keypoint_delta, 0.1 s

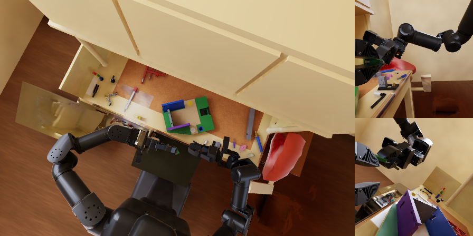R 79 982 -52, -95 15 27, 28 80 54, 28. L -11 966 -63, 94 16 -30, -12 98 15, 9. Camera 1126, 0 99 12, 100 0 0

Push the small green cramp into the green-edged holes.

R498508482504488513498485503 L503502498501487498498504499
